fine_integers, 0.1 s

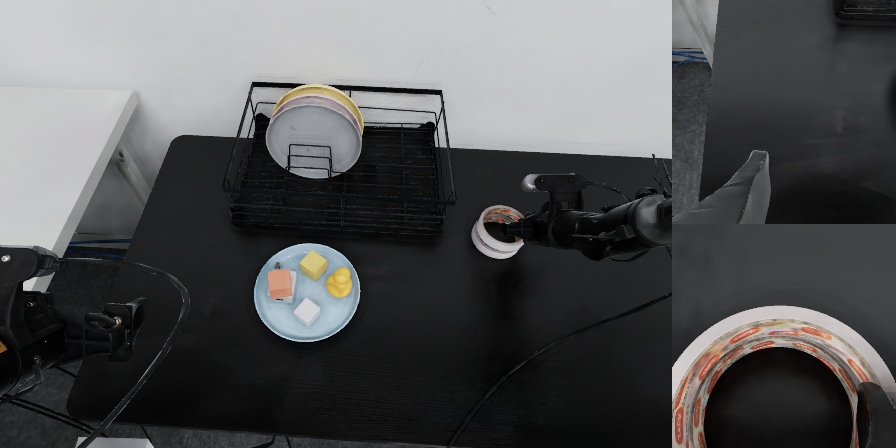R 443 -308 46, 62 5 -78, 7 -100 -1, 9. L 169 295 259, 64 -2 -77, -3 -100 0, 98. Camera 12 26 671, 56 2 -83, 4 -100 0
44264,-30827,4643,-29342,-967,-10324,944,16897,29510,25891,29416,-435,10705,9830

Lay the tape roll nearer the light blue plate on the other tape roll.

44336,-30719,4188,-29337,-1140,-10446,3528,16902,29482,25883,29403,-435,10698,9919
